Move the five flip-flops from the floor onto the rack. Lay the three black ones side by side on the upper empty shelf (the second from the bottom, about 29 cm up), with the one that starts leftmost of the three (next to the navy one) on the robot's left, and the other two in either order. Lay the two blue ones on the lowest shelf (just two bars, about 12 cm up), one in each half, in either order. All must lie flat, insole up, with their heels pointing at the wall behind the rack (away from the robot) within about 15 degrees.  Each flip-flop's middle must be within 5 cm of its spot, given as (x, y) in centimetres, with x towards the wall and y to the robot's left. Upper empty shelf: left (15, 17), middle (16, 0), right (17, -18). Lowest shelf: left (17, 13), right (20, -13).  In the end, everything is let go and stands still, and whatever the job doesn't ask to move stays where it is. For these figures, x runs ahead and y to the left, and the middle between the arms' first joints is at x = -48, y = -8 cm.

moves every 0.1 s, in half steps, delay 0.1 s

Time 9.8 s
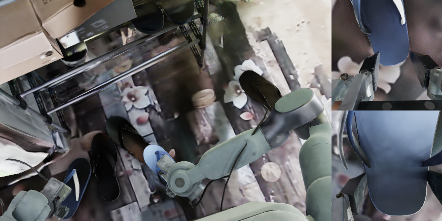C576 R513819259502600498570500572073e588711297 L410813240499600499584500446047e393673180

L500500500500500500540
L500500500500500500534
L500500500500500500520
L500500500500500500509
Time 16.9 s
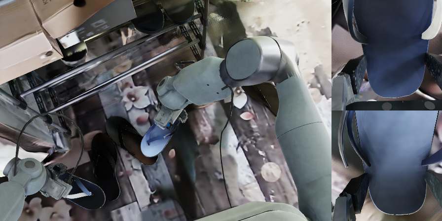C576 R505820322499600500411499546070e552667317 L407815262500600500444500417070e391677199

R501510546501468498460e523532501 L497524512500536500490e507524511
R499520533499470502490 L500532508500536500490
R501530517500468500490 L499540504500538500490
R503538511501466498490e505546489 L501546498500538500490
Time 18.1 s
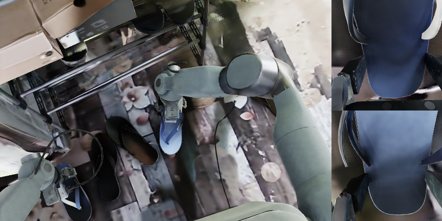C576 R505831330499600500400499496070e555683313 L407831264500600500408500460070e394686207

R504516499500492500490e517528492 L500512500500510500490
R507516498500490500490e523532492 L501512502500510500490
R506514495498494499490 L501512502500510500490e502498521
R507510498 L498506501e499496518
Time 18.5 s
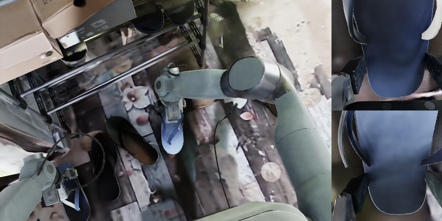C576 R504834331499600501401499489070e557687312 L407834264501600500406501467070e395687209

R506506500 L493500502
R506504500 L493500502
R506504500 L493500502
R506504500 L493500502
R506504500 L495500503
R504502499 L495500503
R504502499 L495500503
R504502499 L495500503
R504502499 L495500503
L495500503
L495500503
L495500503
R502502499500500500533 L495500503501500502533
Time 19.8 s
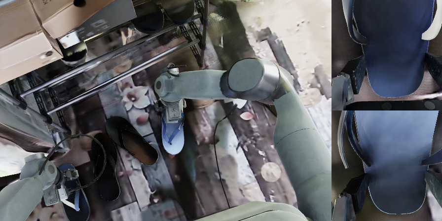C576 R504834330499600500401499488070e557688312 L408834264501600500405501469070e395686211

R502502499500500500533 L495500503501500502533
R502500499500500500528 L498500501500500500528
R494496505499500502510 L504500499498500499510
R493496504 L504500499
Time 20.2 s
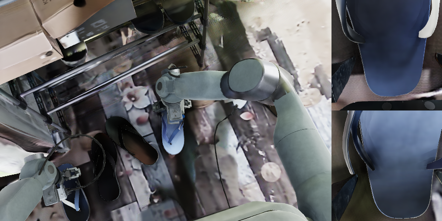C576 R506835330500600500401500488101e557688312 L406835264499600500405499468101e395686211

R494496505 L506498502
R495496503 L504498501
R498498501
R500498479516502501500 L510500482515498506500
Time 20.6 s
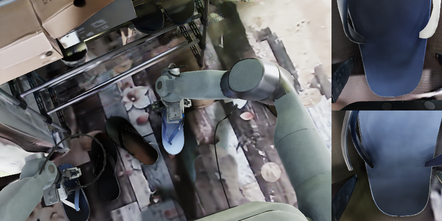C576 R505835330499600500401499488101e557688312 L406834264500600500405500469101e395686210

R504496457531504501500 L515498463530494513500
R506498425530500503500 L530504434530496511500
R506502423530498503500e528532492 L536504436531498509500
R509502434533500501500e524550482 L533504445532496512500
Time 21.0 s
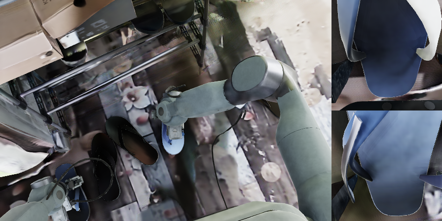C576 R506833325497596528401500490101e559688312 L409833259489596525406499465101e394684200

R507508427530502503500 L528506442530494513500
R502508430530500503500 L530508442530496511500
R504508438530500503500e485562460 L524508447528498510500
R504508457516500501500e509552469 L518508460515498506500
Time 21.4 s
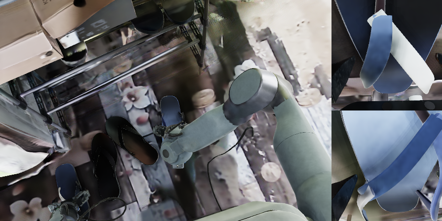C576 R506833316495587549400500492101e560697307 L412833251480587545408499461101e395686193

R508510461513502500500 L512508466515498506500e516526475
R505502476522502502500 L507502477521498508500e519534470
R514514458516504501500e561592428 L511510462517496507500
R515514465506506500500 L505506476509498505500
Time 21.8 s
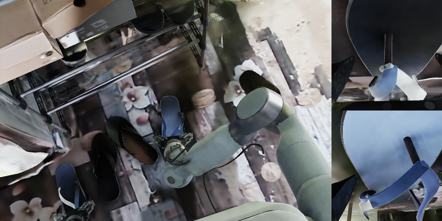C576 R506833311493578562400499490101e566711298 L415834246475579556408499460101e398692189

R508508481506504500500 L505506485507500504500
R503502490513502500500e521540458 L502502486511498505500e520522468
R506508479511502499500e524544449 L508506479511498505500e523526459
R511512476508502500500 L502506478511498505500
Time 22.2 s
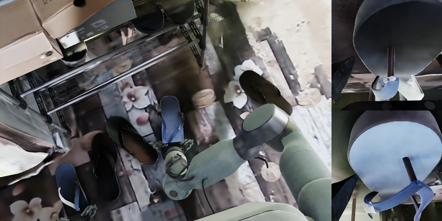C576 R506833308494573568400499492101e571720289 L416834244472573562409500460101e401697185

R510508482510502501500 L501504482511498505500
R507506483511502499500e514532454 L499504481509498505500
R506508485 L496504484
R505506489 L495502490
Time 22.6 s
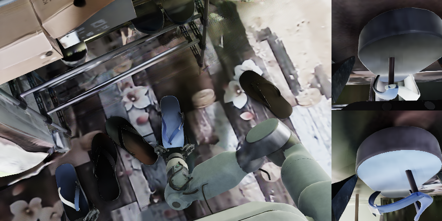C576 R507834304494568573400500492101e574726282 L417835240469568567409500459101e406701177

hold
hold
hold
hold
R499502498500500500460 L501500498500500500460
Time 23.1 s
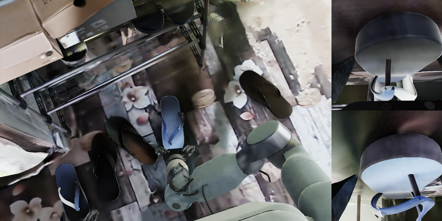C576 R508834305495568573400500493101e574726281 L417835241469568567409500458101e407701176

R499502498500500500460 L500500500500500500460
R499500498500500500460 L500500500500500500460
R500502500500500500460 L500500500500500500460
R502502501498500499460 L500500500500500500460
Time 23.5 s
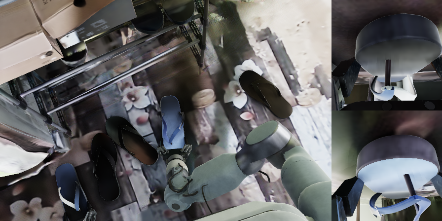C576 R507834304495568573400500493081e574727280 L417835240469568567409500459084e407701176

R502502501498500499460 L500500500500500500460
R500502500500500500460
R501474504502498501490 L500460500
R500446508506496500490 L500420500504500501490
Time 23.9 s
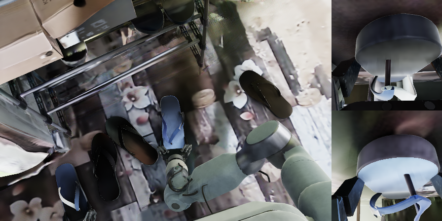C576 R508833304495568573400500493081e575726281 L417833240469568567409499458084e406699175

R493428523506492502490e547486516 L511402512506502500490e474432469
R487430530503488503490e563488512 L525404522504506499490e478436470
R495436536499488502490 L537418553502514499490
R490434541499484502490 L549434575501520498490
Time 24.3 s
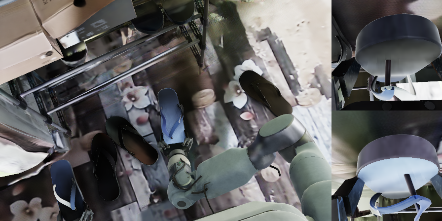C576 R507821309490566575401501486081e583723284 L418816243471566569407499462084e401688172

R484438547503484503490e556478515 L549452581503520497490
R489450538503486503490e557490498 L540462575505518497490
R496462526499490502490 L535470565504516499490e501500496
R497474518499494502490 L522480544504510501490e505502491
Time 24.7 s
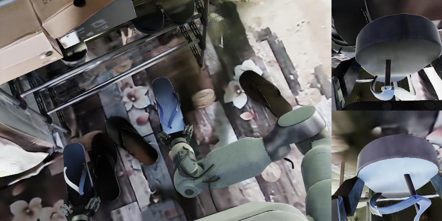C576 R505811317481565574403500475081e593719288 L427807257481566573403500475084e398684173

R490470528501494502490 L521482542502508501490
R488468534502490501490e525486505 L531484551500510500490
R489462545504490501490e529484507 L535472573504512499490
R494476527 L523478551504508499490
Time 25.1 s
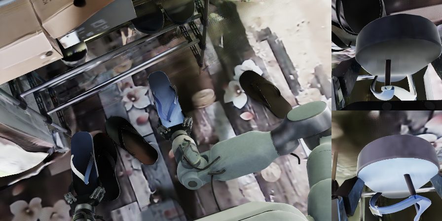C576 R503805322477565573405500469081e597715290 L432804266486565575402499483084e399685173

R492480527501496502490 L517484549
R486476540502494501490 L520488560502502501490
R488470555504494501490 L524480580
R491478537 L512486552
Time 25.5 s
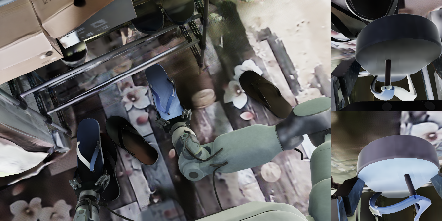C576 R501801329473564572406500465081e599712293 L437801279488564576401499486084e400689176

R492486535 L509490553502498499490
R486488542500496500490 L508496563501494498490
R481482557e500492508 L511490583504492499490e524554518
R490486541e501498502 L503492553e519536508
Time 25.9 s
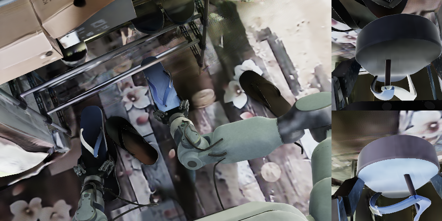C576 R499799335471564571407500463081e599710295 L439801289487564576401500483084e402695179

R493494538 L502494551502492501490
R486498540 L504502557498490501490
R480492554 L510494580502490499490
R484490539 L499492554502492501490
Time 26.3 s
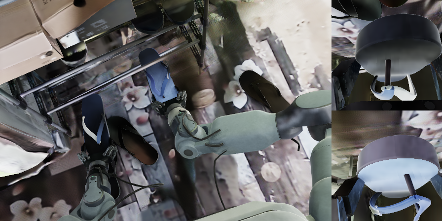C576 R496798344471564571407500463081e598710296 L440800302482564575403500477084e407705183

R487494538 L495496551502492501490
R483498543 L498498564502490501490
R480492554 L499494581502490501490
R488492540 L497494553502494501490
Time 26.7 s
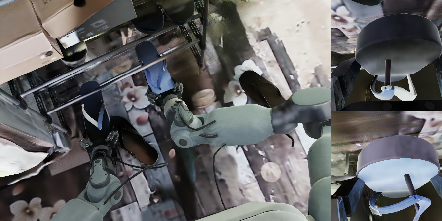C576 R494799350471564571407500463081e595709297 L440800312478564574404500472084e411711189

R487494538 L489494551502494501490
R483496543 L486500562500492500490
R480492554 L486494581502490501490
R488492540 L487494552502494501490e522522530
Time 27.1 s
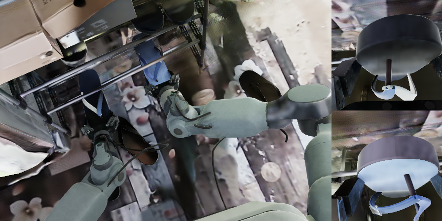C576 R490798359471564571407500463081e592708299 L439800325473563573406500466083e416717198

R489494538e487504500 L484496547502494501490e519518527
R483496543e483504501 L479500556500492500490
R482496545 L481496563500494500490
R489496536 L480492553
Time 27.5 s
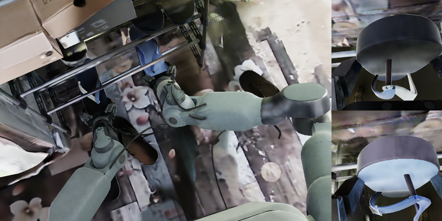C576 R488798365471564571407500463081e589708300 L437800334471564572407500463082e420721204

R491500529500500500490 L485504537498496499490
R491506522498500499490 L491510531496496499490
R492508519496500499490 L491508529496496499490
R493504517 L491506524496498499490
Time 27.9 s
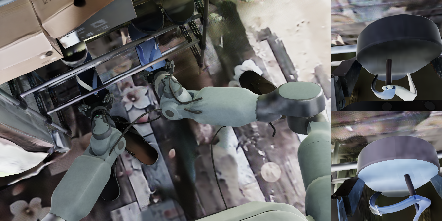C576 R487800369471565570407500463081e586708300 L434802341469565570408499460082e422722210

R495500517498500499490 L494504521
R494500513 L495502517499498498490
R494498513498500499490 L495504515
R495500511 L495502517498498499490
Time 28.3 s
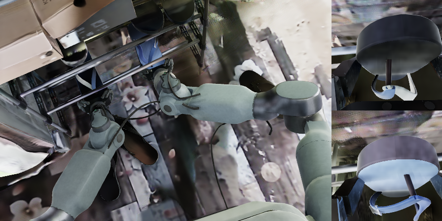C576 R486802371472567569407500462081e584708301 L433804344469567568409500459082e424722214

R495500511 L495502515
R495500509498500499490 L496502513498500499490
R498500506 L498502508
R499500504
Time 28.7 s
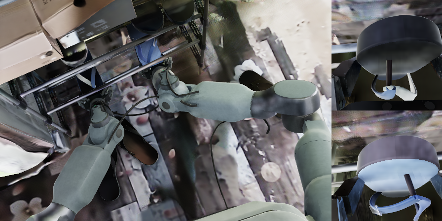C576 R485802373472568568407500462081e583708301 L432804346469568567409500459083e425723216

hold
hold
R499500502500500500522 L500500500498500499520
R499500502500500500522 L500500500498500499520
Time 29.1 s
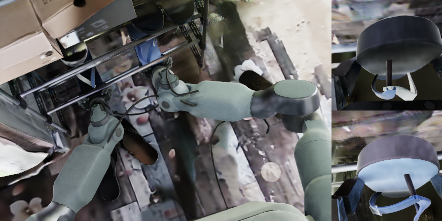C576 R485802373472568568407500462082e583708301 L432804346470568567409500459084e425723216

R501500502500500500518 L500500500500500500517
R498498499500500500506 L499498502502500501506
hold
hold
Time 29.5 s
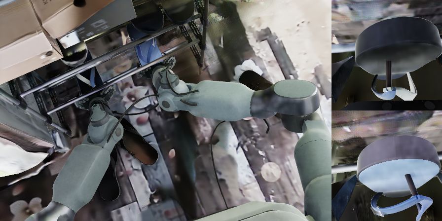C576 R485802373472568568407500463101e583708301 L432804347469568567409500459101e424723216

hold
R508488479 L512488474501498498500
R517478457499502502500 L524476449502496494500
R519476449 L532476443502496492500
R520488439496506507500 L532482441505492489500
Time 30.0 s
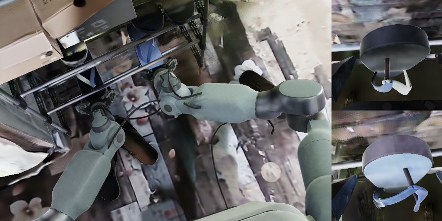C576 R488798367473568568407499464101e588708300 L435801339469568566410502456101e423722210

R521492435495510511500 L533488437506488485500
R524498432494512513500 L534496429505486483500
R514500458496508507500 L523498457503492488500
R525502459494510513500 L517500463505494483500
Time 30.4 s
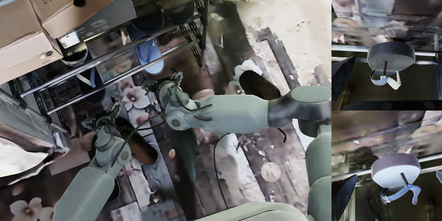C576 R492797357473568568405492470101e594709298 L440799328470568567414512450101e422723201

R541498454492516521500 L511498455510488474500
R539508453492512514500 L509502457506490481500
R536506463491512516500 L511504462507494477500
R549504469489516524500 L511502462510492467500
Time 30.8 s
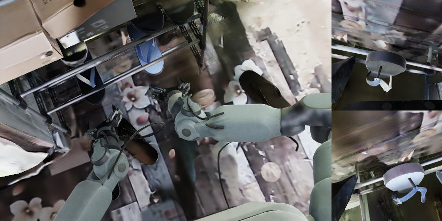C576 R498797349471568567404480479101e603710293 L443799321477569569420527446101e421721192

R567512472486518525500e577504450 L500508452508488465500
R564512475486518525500e574502449 L504504457509490463500
R560508480486518525500 L501504461506490464500
R563508485486518525500 L498506464504490466500
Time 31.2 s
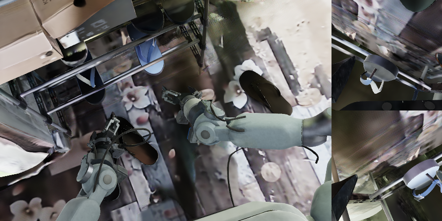C576 R509799345467569565408462493101e616710285 L445800313491568572435551444101e419716181

R564506490484520525500 L500506466503488463500
R562508489483520522500 L496506463502488465500
R558504494485520521500 L496506465500486466500
R558506494484520520500e546490451 L496510465496486465500
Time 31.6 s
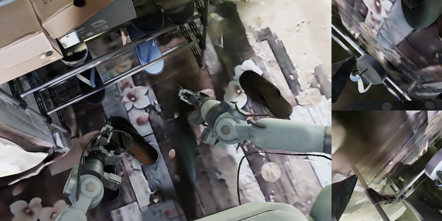C576 R521800342463570561417446511101e627707278 L446801307503567574456567440101e417712173

R557506496484520520500e544490450 L495506469494486465500
R559506497484520520500 L491508468493484467500e509492469
R559506497482520520500 L494506471493482469500e512496472
R559506499482522518500 L496508470489482467500
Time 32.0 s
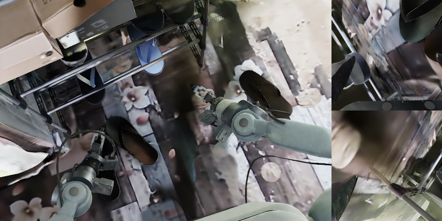C576 R532801341461572558429437530101e636704270 L446802301513568572481573434101e418710168

R556504500482522518500 L498506472489482467500
R553506497480520517500 L493506473488482469500
R556506500481520515500 L494508471486482471500
R558506503483522516500 L493506473486480471500
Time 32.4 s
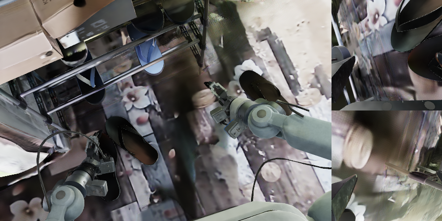C576 R542802340459574553444434550101e642700265 L446803296521570568508568427101e419709164

R560506503483524514500e523484471 L493506473486480471500
R560508501481522513500e521484473 L496506472483480472500
R556506500481522515500 L495506474483480472500
R561506506481524513500 L497504476483480472500
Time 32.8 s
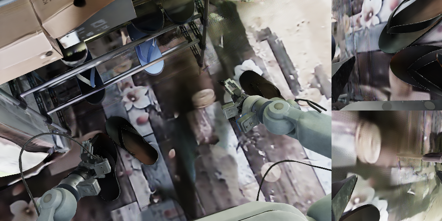C576 R551803340458577549462436567101e646696261 L446804290527572564533555423101e420708162

R558506503480524513500 L495506475483480474500
R558506503480522511500 L494506477480478475500
R560506503482522511500 L495508475480476475500
R560508503480524511500 L497506476480476475500
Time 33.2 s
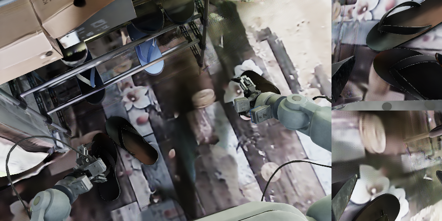C576 R561804340457579544481445581101e649692259 L445805286532575558554536424101e421708160

R560510501481526509500 L495508474480476477500
R558508503481524509500 L494506477479476479500
R557510498481524509500 L497506474479474479500
R560508503483526508500 L497506476480474482500
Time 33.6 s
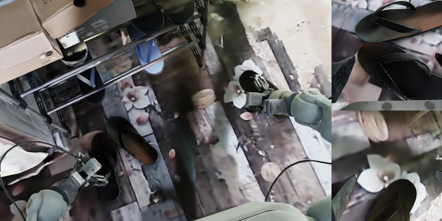C576 R571805340458581540501457590101e651689257 L445806281535577553572515432101e424709159

R558510501481526507500 L499508475480472484500
R557510498481526507500 L499506477479470485500e529514486
R558510501481526507500e505498485 L501506475479470485500
R559512499482528505500e505500485 L501504477481470488500
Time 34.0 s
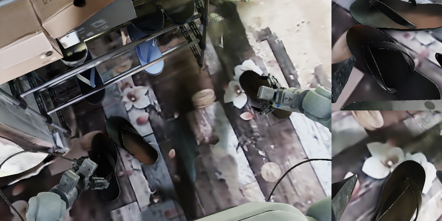C576 R581806340459584536521470593101e653687256 L444808276533581548585496448101e428712157

R556512502484530506500 L499506477481468492500
R551512496484528506500 L501506477483466495500
R555514498482528503500 L503506476486464498500
R557512498482530503500 L502506478487464500500
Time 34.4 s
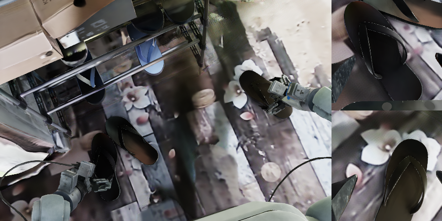C576 R590808340461586534542484589101e653686253 L443810271526586544595486472101e434714154

R554512499487530502500 L504508478489464503500
R553514497487530500500 L503510476488468507500e418444503
R534510498492518500500 L509510476490484505500e439460507
R530508498494516500500 L511508483496486507500
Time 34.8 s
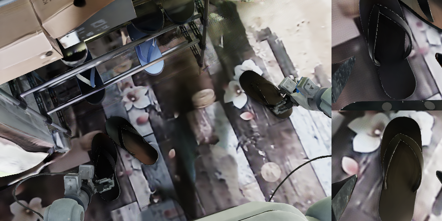C576 R599810340466588532559493580101e654686252 L443811267512590542599487498101e431709152

R530510496491520502500 L501504490498480508500
R533512495492520500500 L510506486496480505500e522508490
R520506497496512499500 L505504491499488504500
R516506496498510499500 L510502495501492502500
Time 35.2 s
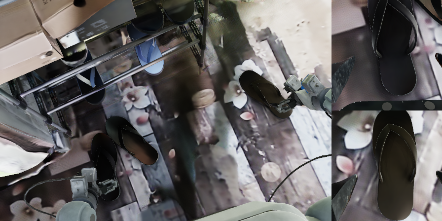C576 R604812340469590532569498573101e654687251 L442812265502591541599493511101e432710151

R516508496498510499500 L504504493498490506500e498498499
R518508497496510499500 L504504493498490506500e488496505
R518508497496512499500 L503502497501492504500
R519506499496512499500 L503502497501490504500
